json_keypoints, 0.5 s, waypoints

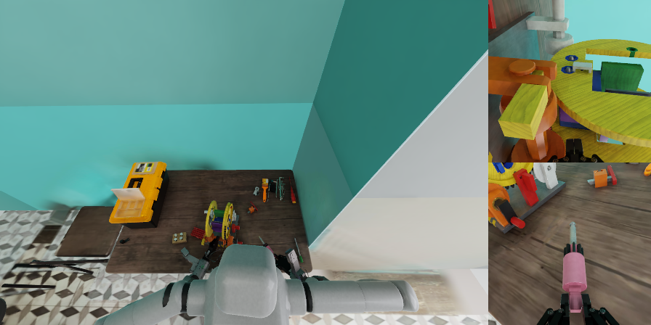R 205 -157 49, 64 57 -52, 55 -81 -20, 14. L 294 160 106, 91 -39 -13, 15 2 99, 0. Camera -48 -1 1192, 64 1 -77, 0 -100 -1
{"right": {"points": [128.5, -225.1, 111.8, 195.6, -143.3, 52.6, 214.4, -170.7, 45.8]}, "left": {"points": [184.9, 207.2, 122.0, 295.9, 160.7, 116.2, 292.8, 160.2, 96.4]}}

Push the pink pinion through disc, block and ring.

{"right": {"points": [258.5, -174.8, 172.0, 316.2, -90.9, 107.7, 332.2, -102.9, 109.5]}, "left": {"points": [184.8, 207.1, 121.9, 295.8, 160.6, 116.0, 292.7, 160.2, 96.3]}}
